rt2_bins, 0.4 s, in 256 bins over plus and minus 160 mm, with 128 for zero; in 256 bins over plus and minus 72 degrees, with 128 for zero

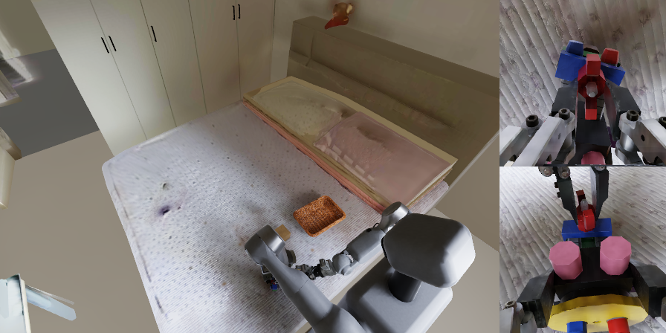R 338 53 78, 43 72 -54, 86 -51 1, 64. L 375 113 82, 4 1 -100, 93 -36 3, 22. Camera 41 520 1495, 56 -40 -73, -58 -81 0

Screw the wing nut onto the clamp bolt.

0 128 128 128 128 128 128 128 127 129 127 129 129 75 248
